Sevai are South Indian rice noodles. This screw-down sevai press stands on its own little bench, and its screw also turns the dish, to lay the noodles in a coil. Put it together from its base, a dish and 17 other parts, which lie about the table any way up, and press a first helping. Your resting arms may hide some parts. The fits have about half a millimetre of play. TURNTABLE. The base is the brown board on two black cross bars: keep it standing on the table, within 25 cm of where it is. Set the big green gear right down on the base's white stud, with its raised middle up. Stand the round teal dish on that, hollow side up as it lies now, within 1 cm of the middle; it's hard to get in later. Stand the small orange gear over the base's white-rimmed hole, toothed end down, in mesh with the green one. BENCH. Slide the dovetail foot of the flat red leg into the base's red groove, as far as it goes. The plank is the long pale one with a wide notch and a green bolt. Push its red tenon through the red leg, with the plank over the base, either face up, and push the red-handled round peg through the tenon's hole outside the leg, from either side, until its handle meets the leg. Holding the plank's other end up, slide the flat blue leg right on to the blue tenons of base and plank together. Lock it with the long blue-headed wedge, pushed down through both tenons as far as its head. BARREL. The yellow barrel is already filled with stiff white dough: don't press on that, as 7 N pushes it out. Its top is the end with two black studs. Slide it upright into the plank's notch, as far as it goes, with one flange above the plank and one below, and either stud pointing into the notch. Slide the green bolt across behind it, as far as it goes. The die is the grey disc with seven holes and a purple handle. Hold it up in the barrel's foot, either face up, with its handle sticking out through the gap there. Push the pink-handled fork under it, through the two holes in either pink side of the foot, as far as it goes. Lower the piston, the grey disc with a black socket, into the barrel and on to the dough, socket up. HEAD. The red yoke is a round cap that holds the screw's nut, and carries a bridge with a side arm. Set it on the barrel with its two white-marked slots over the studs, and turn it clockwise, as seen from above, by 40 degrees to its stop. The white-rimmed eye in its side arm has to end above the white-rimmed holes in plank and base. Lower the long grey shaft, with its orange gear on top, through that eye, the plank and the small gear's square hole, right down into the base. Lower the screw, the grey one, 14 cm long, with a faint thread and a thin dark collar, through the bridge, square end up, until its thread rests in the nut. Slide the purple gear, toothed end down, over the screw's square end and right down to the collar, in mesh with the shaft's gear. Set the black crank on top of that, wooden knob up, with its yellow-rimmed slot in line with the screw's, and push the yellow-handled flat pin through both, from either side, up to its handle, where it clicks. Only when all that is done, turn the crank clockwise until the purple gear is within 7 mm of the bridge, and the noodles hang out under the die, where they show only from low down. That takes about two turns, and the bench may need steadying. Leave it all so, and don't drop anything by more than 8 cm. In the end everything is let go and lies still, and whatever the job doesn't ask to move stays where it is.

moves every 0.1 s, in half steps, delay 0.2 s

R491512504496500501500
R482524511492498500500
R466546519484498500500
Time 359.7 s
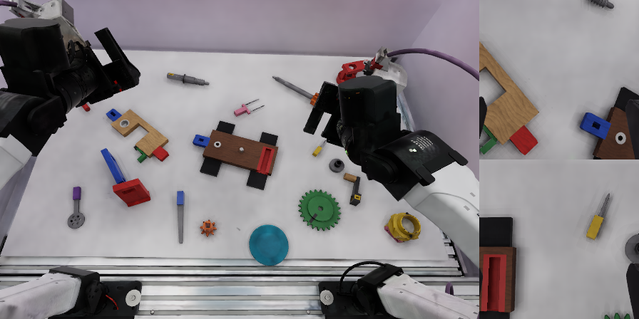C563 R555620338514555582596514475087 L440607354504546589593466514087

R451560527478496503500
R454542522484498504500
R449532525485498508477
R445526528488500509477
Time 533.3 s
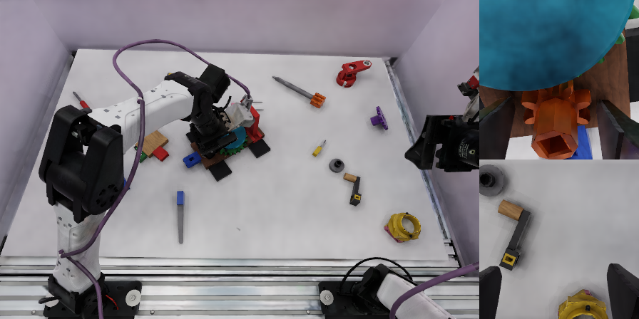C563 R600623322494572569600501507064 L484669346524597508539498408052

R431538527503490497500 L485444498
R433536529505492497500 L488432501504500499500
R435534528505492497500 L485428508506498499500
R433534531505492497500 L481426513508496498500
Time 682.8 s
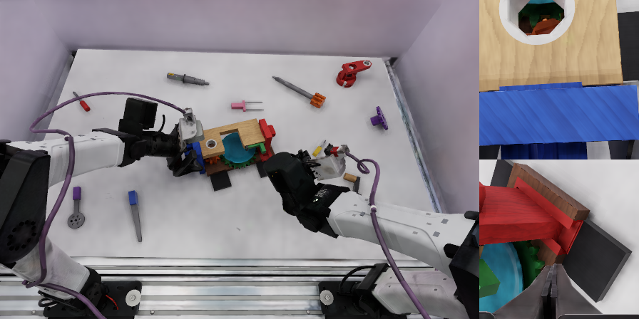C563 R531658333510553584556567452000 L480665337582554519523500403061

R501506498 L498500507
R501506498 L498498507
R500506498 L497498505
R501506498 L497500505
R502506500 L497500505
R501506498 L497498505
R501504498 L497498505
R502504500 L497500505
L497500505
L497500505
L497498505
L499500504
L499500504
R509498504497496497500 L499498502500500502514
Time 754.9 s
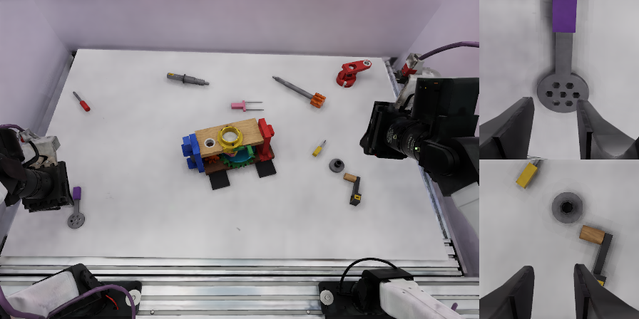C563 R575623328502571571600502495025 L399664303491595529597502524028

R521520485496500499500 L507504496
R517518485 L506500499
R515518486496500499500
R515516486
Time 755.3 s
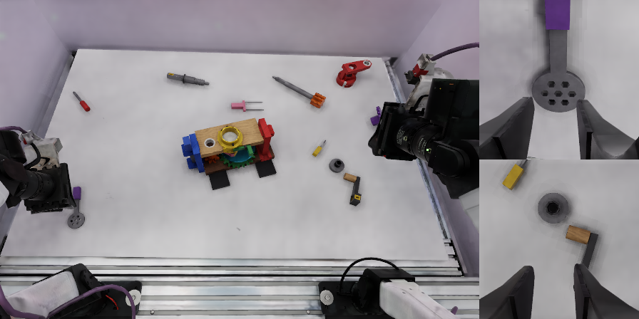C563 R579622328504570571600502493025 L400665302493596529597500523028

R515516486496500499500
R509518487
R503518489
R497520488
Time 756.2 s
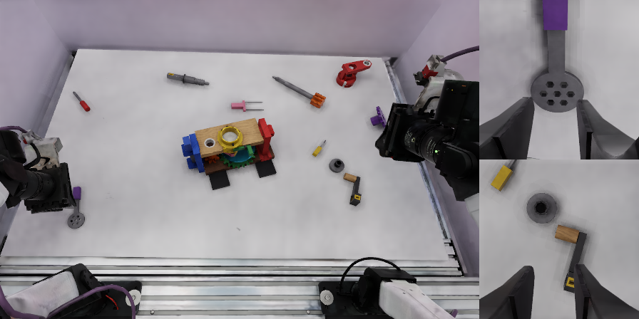C563 R582622327505570572600501492025 L400664302493595529597500523028

R499506496
hold
hold
hold
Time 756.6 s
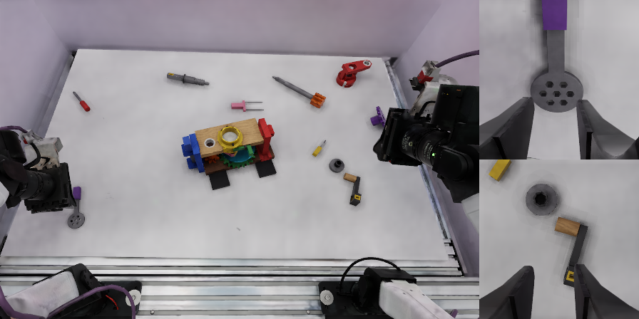C563 R581624326504571570600501493025 L400664302493595529597500522028

L499512502
L498522507500502500500
L495534512
L493536520
L491536523
L491526523505502503500
L491520523507502502500
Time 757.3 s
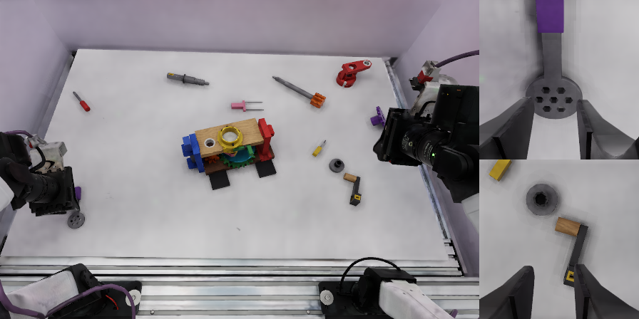C563 R581624326504571570600501493025 L401669302494596527598499522028

L491518523507502502500
L491520521
L492522518
L494522518
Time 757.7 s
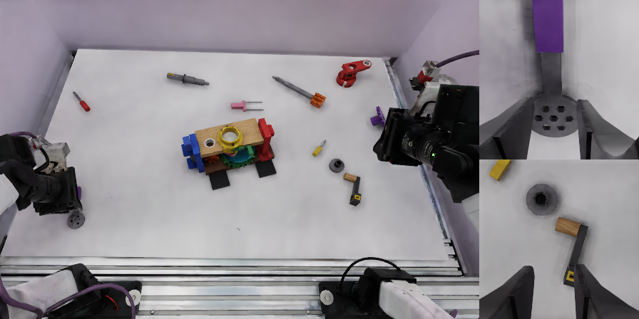C563 R581624326504571570600501493025 L400671303494596528598500522028

L494516516
L494512516
L495506514
L497506511
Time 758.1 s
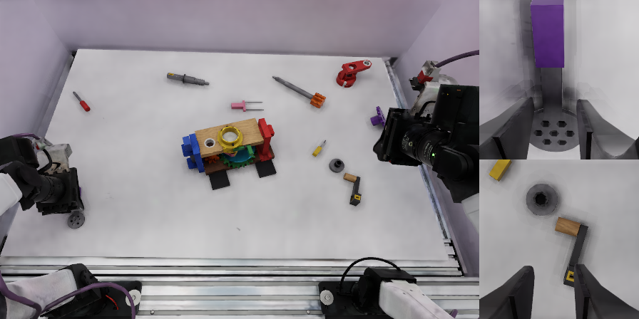C563 R581624326504571570600501493025 L400674304494596528598500521028

L497506511
L496506509
L498506509
L498502507
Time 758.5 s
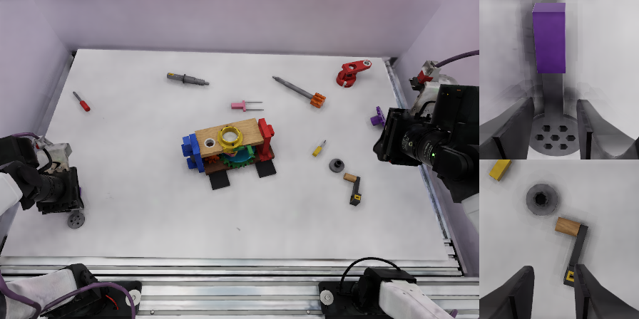C563 R581624326504571570600501493025 L400674305494595529598500521028

L499500504
hold
hold
hold
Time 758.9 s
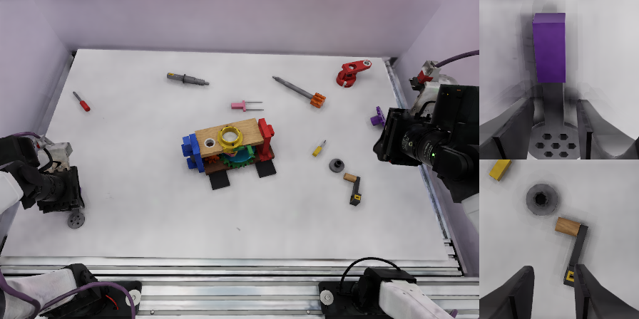C563 R581624326504571570600501493025 L400675306494595530598500521028

hold
L500500498498500500472
L500500498498500500472
L500500500498500500482
L500500500498500500490
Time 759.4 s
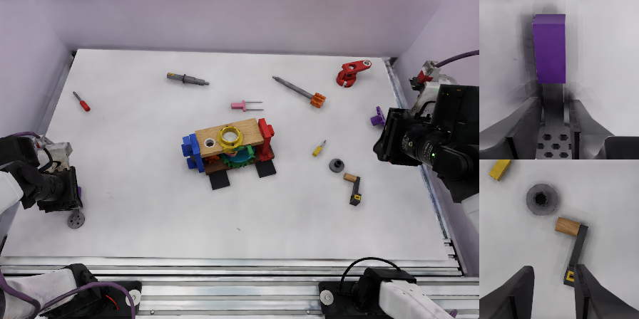C563 R581624326504571570600501493025 L399675306494595530598500521015

L500500498498500500490
L500500498500500500490
L500488498
L500476498
L500458498
L498440500
L497430505
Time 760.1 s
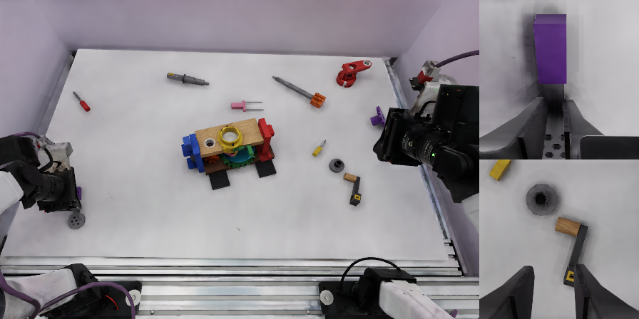C563 R581624326504571570600501493025 L400674305494596529598500521011

L497428505
L500448498
L501466496
L501480496
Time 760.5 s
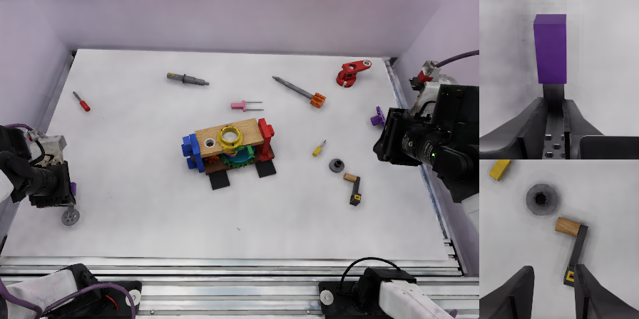C563 R581624326504571570600501493025 L399667306494595529598500521011

L498482500
L497480505
L496480507
L496482507
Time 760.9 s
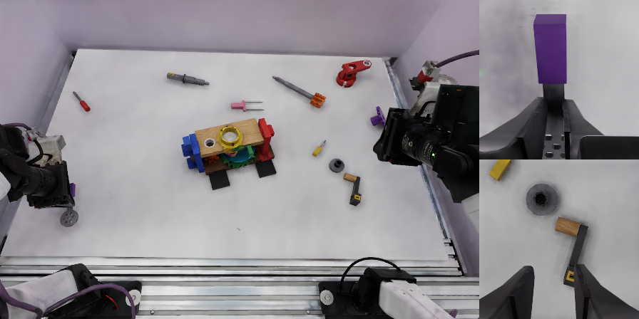C563 R581624326504571570600501493025 L400666305495596527598499521011

L495486505
L499494502
hold
hold
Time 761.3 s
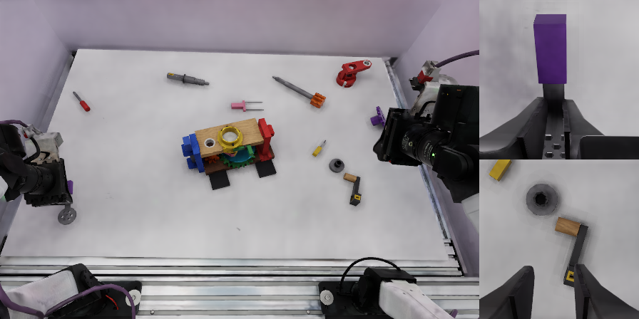C563 R581624326504571570600501493025 L400663306494595530598500520011

hold
L504498509502504501490
L509496518505510503490
L519490536510520508490
L527484551517530512490
L535476566524536515490
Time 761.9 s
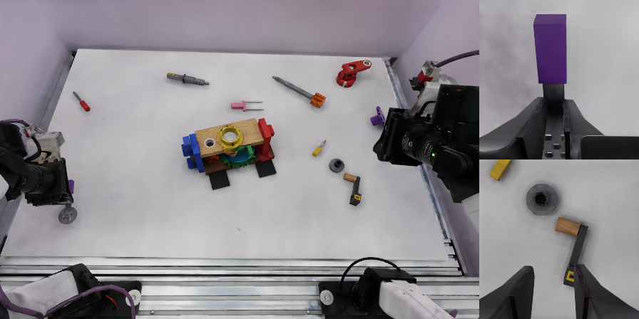C563 R581624326504571570600501493025 L401663306494595530598500518012

L539470573529540518490
L543464576533540519490
L548462577533540519490
R490498502499498506505 L551460574535540518490
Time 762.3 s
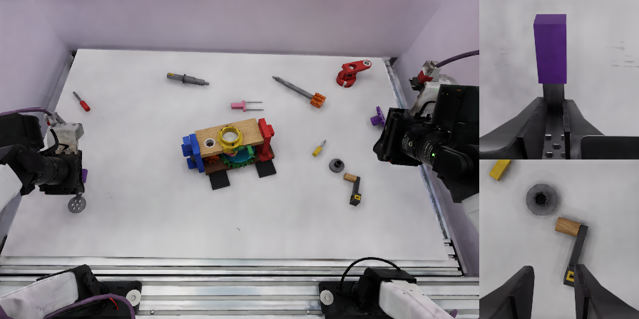C563 R581624326504571570600501493025 L408661314497592539600504499012

R478496503499498511505 L555458573535540516490
R458492504496496524500 L560456568537538516490
R441492504492496533500 L563454565539538515490
R447498501491496531500 L544462551531526511490
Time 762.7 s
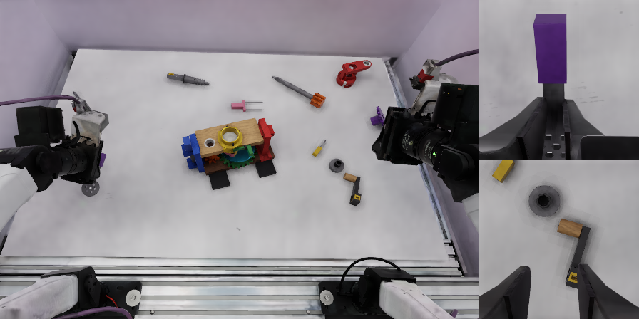C563 R581623326503571571600502493029 L418656323502586551597512477012

R433498496486496536500 L544462547531524511490
R423496490483496541500 L550464543529526509490
R432494490484496537500 L546468538527522508490
R427494489483496539500 L556462536529526507490
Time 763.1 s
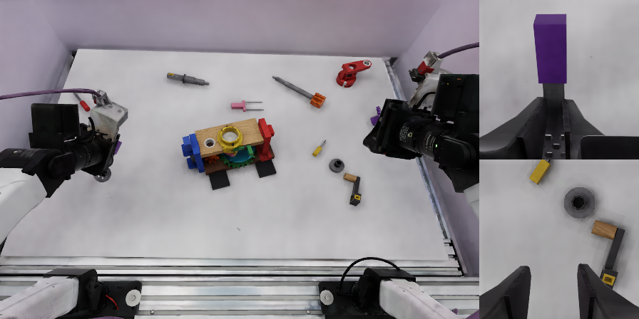C563 R574621328493572569599515494029 L427650329508579561591520463012

R426494483479496540500 L558456535532526506490
R432494484480496536500 L553460532530522505490
R428490483477496539500 L559456531532524504490
R427488479475498539500 L562456528532524504490
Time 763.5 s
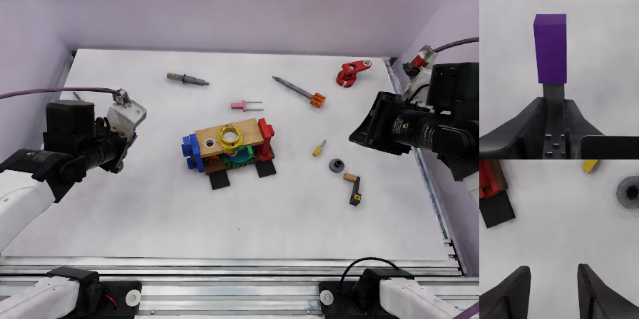C563 R566619328480573565595531495029 L436646332516572567583526452012

R433488479476498537500 L557460523530522503490
R432488476474496537500 L563454520532524503490
R432486474470496538500 L564450517533524500490
R436486475472496536500 L561456514531522501490
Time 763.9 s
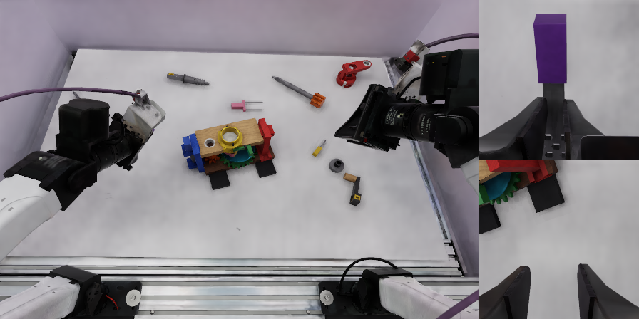C563 R557616328468573560589545493029 L446640334525565572575533443012

R434482473470496536500 L568452510531522499490
R433482469468498537500 L569452506533522498490
R437480468469498534500 L563454505531520499490
R437480468467496535500 L566448500532522496490
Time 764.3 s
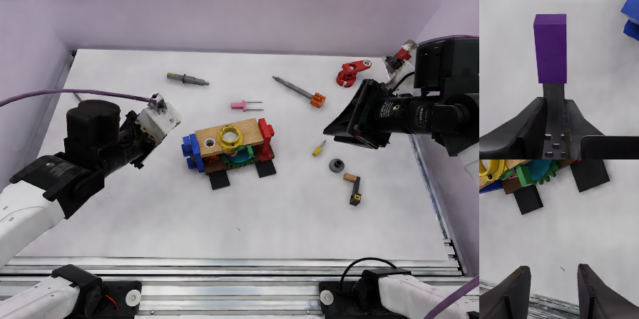C563 R550613327456573552581557489029 L457634334536557574567540437012

R438478466465496533500 L565446496534522496490
R442478467466496531500 L564448492532520494490
R440476465464496531500 L567446488532522494490
R441476463463496532500 L566446484531522492490
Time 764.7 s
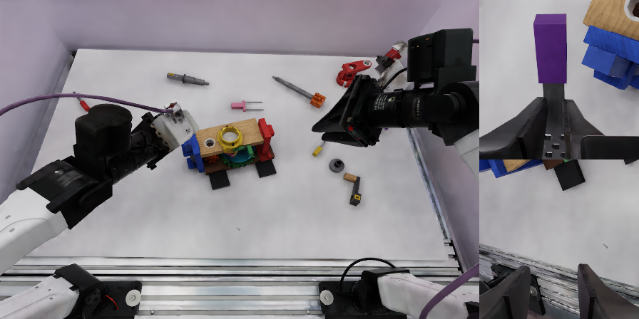C563 R542610325446571545573566483029 L468628332547548574558547433012

R444476464463498532500 L562450483529520493490
R446474464462496530500 L563444478531520490490
R448472463460496530500 L562442474532520488490
R448468463462496528500 L559442473532520488490
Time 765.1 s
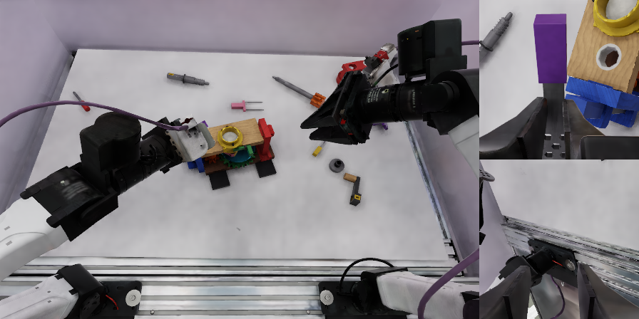C563 R535606323437569536564572475029 L479621328558538572549554431012

R450468463458496529500 L558440467532520486490
R449468459456496529500 L557442463530520487490
R454470462457496527500 L551450465528518487490
R451464459453494528500 L545452466525516486490
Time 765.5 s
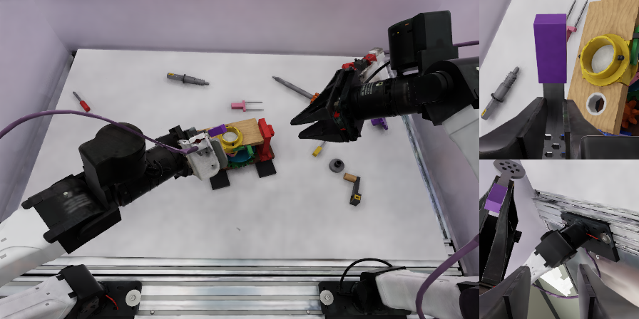C563 R529601321429565527556576466029 L489613322569527567542561432012

R446458458448494529500 L539454468523514486490
R444456458446492530500 L524468480518508487490
R449460459447494527500 L513480493512502491490
R457468461452494522500 L501490504508496492490
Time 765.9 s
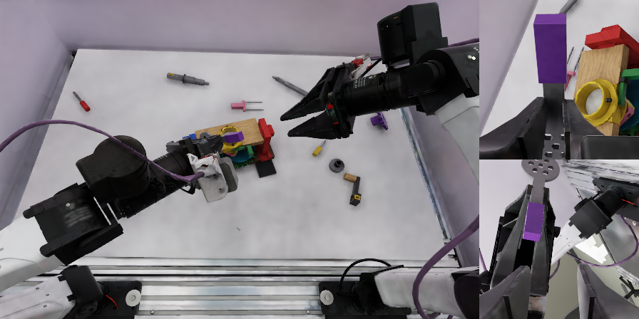C563 R523596319422560517548575454029 L497606316578518560536566434012

R465482467463496517500 L499498506505496495490
R469492473472496511500 L499500506505496495490
R472502478480496509500 L499500506505496495490
R473508482483496506500 L499500504503496495490
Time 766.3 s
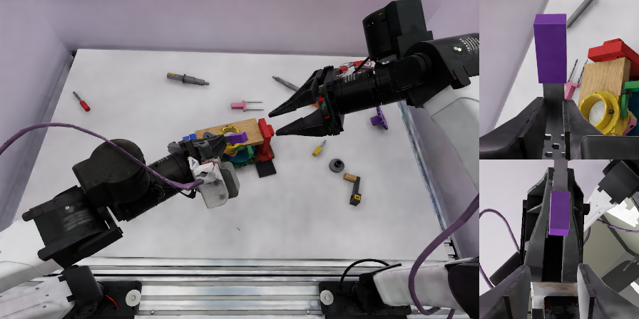C563 R517592316417555507542571444029 L498604315579515560537567435012

R474514486487496505500 L501496504
R474516486487496505500 L500494502
R476518487487496505500
R483516488489498505500
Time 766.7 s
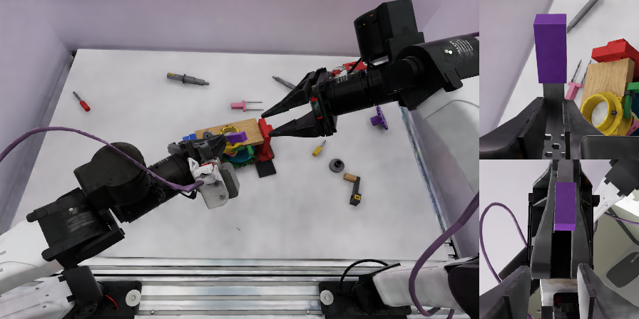C563 R514592315416554505541570441029 L498604315578513561539567437012

R489512488490498502500 L500506500
R493510487490496502500 L500506500
R494506485492496502500 L500504500
R494506485492496502500
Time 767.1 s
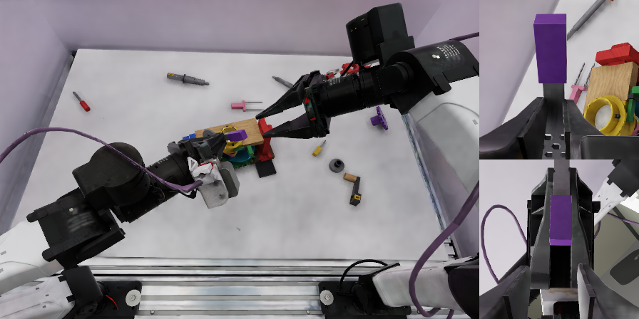C563 R512593316415553505540570440029 L498603315578511562539567438012

R494506485490496502500
R494506485492496502500 L500504500
R495506487492498502500
R498504490494498501500
R499500494
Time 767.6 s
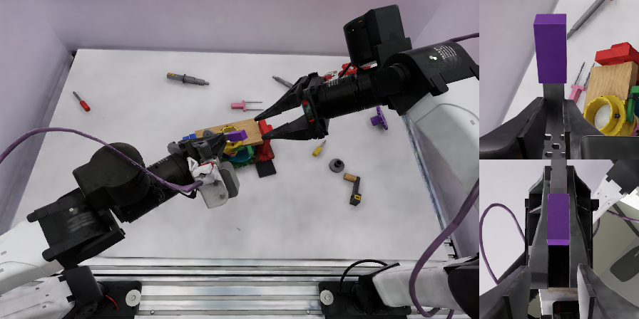C563 R512594315415553503541568440029 L498603315578512562539567438012

R501494498
R501496498
R502496500
hold
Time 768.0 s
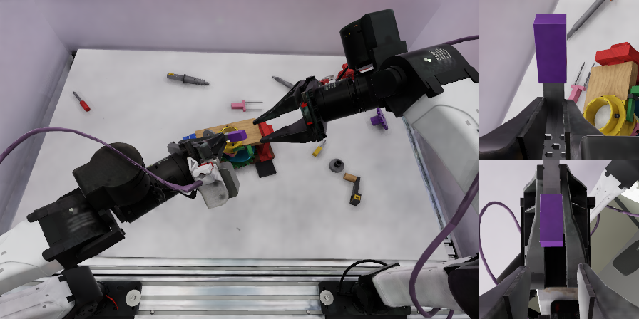C563 R511595314415552501541567438029 L498603315578512562539567438012

hold
hold
hold
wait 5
R490502500500500502500
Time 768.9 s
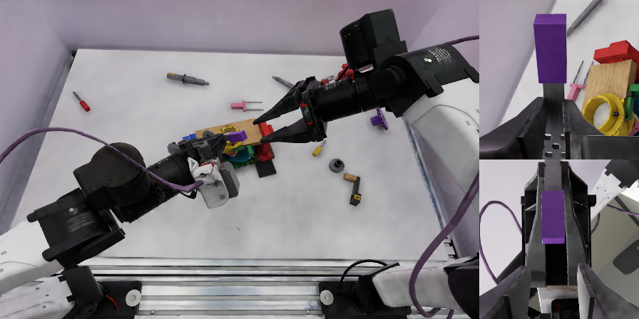C563 R511595314415552501541567438029 L498604315578512562539567437012

R479508499501498504500
R471514501
R465520500
R466524502501498504500
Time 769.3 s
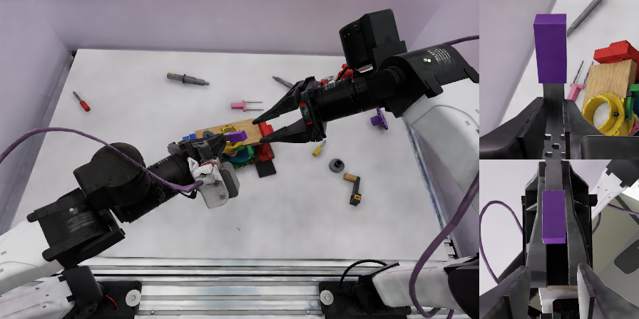C563 R511595313415552500541567438029 L498604315578512562539567437012

R473520507
R477518508
R480516509
R479520507
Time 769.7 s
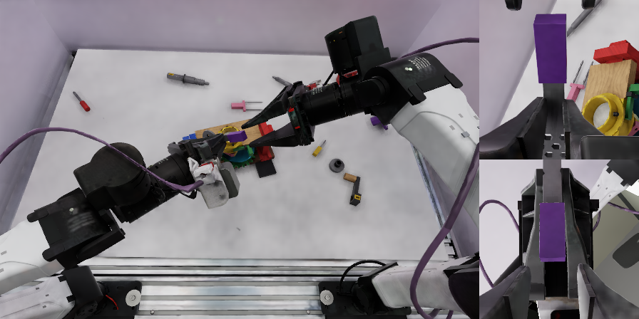C563 R506596313414550498541567438029 L498604315578512562539567437012

R477522506
R477526508
R483524508
R490522511
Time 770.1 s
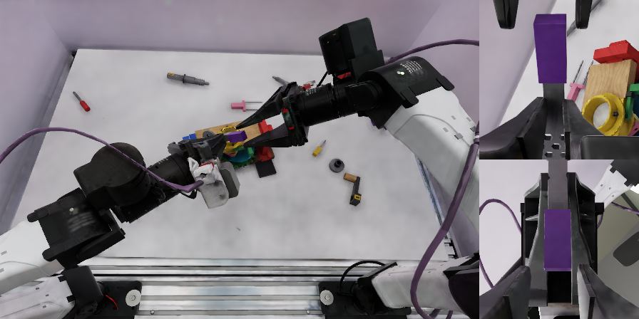C563 R504597312413549498540568439029 L498604315578512562539567437012

R495520512501504496500
R495520512501504496500
R495520512501504496500
R495520512501504496500
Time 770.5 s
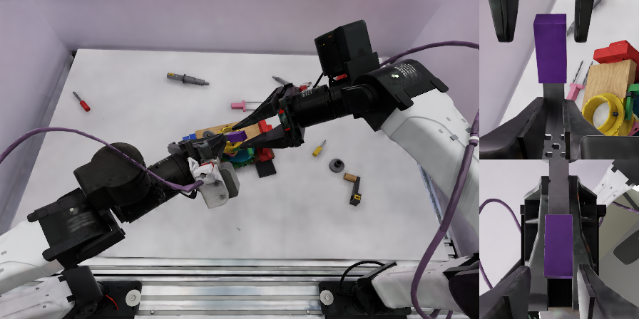C563 R503597312413549497540568439029 L498604315578512562539567437012

R496520509
R496516507
R497510505
R499504504
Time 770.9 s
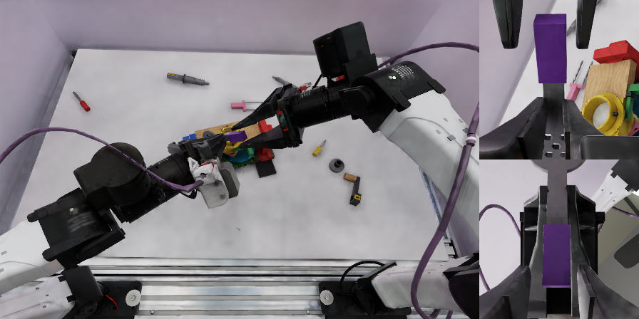C563 R503599313413550499540568438029 L498604315578512562539567437012

R499504502
hold
hold
hold
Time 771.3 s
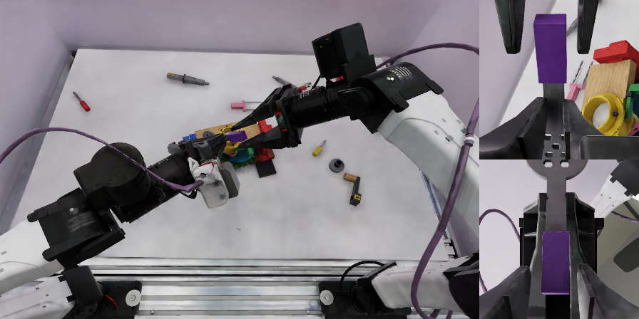C563 R502599313413550500540568439029 L498604315578512562539567437012

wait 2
R500502500500500500470
R500502500500500500470
R500500500500500500481
R500498500500500500486
R500498500500500500486
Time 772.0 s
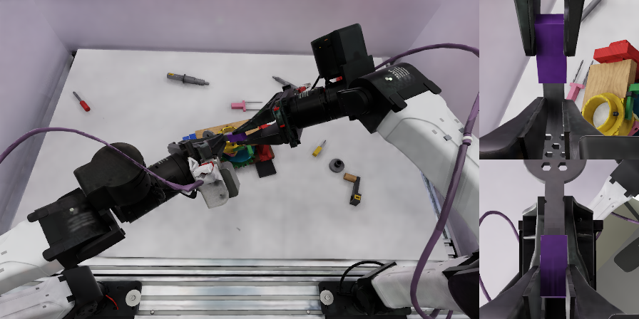C563 R502600314414550499540568438014 L498604315578512562539567437011

R500498498500500500486
R500498498
R500498498
R502498500
R502498500
R500498498
R500498498
R500498500 L500498498500500500515
R502498500 L500498498500500500515
R502500500 L500500500500500500514
R500498500
R500498500
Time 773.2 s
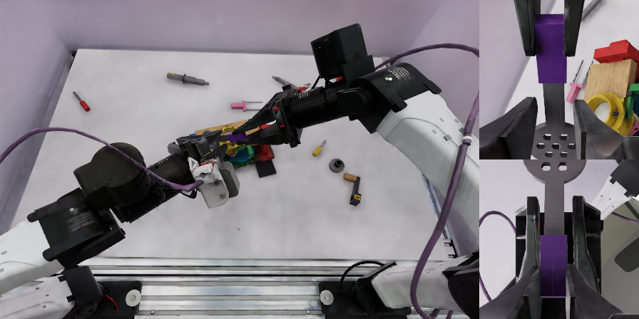C563 R502600314414550499540568438014 L498604316578512562539567437025

R500498500
R500498500
R500500500 L492498494
R500498500 L485498487
L476496479
L469496475
L471504474
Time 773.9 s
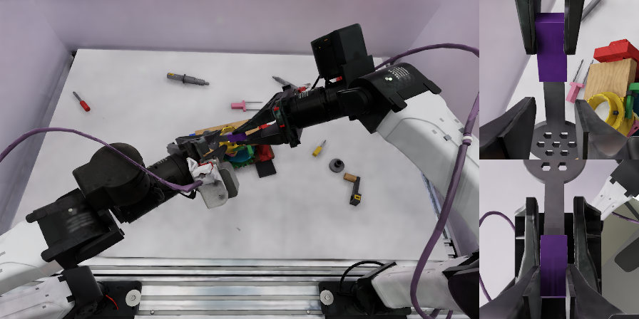C563 R502600314414550499540568438014 L497603315578512562539567437026

L478518479
L484528483494500508500
L486532485494500508500
L484530483494500508500
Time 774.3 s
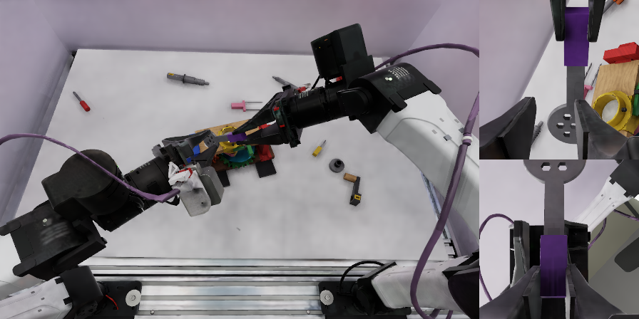C563 R502600314414550499540568438014 L493599312578508562541567439026

L483524482495502505500
L483522482497502505500
L490522486497502505500
L494526491495500505500
